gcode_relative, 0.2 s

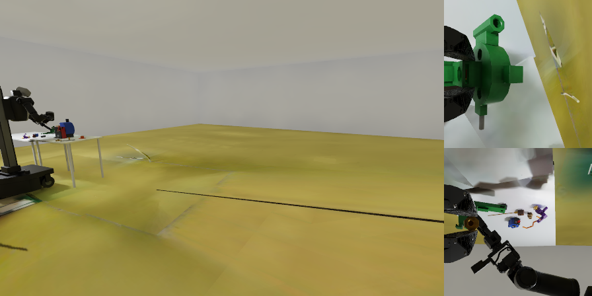R 320 51 270, 16 90 -41, 7 41 91, 20. L 537 313 106, 62 -34 -71, -48 -88 0, 38. Camera -1644 -3842 562, 90 38 -21, 39 -92 0

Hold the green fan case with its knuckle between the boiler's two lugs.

T1 G91 G1 X0.0 Y0.0 Z0.0 A0.0 B0.0 C0.0 S0.0
T2 G91 G1 X-0.9 Y-1.5 Z-0.1 A0.0 B0.0 C0.0 S0.0
